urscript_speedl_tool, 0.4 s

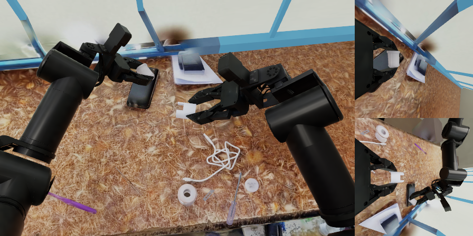R 42 618 346, -74 67 11, 15 0 99, 43. L -110 709 545, 58 72 38, 54 0 -84, 60. Camera 740, 0 89 46, 100 0 0

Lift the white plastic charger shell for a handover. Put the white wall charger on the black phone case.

speedl(in_tool([0.000, 0.000, 0.000, 0.00, 0.00, 0.00]), a=5) # right
rq_move(255) # right
speedl(in_tool([-0.004, 0.002, 0.003, 0.00, 0.00, 0.01]), a=5) # left
rq_move(192) # left
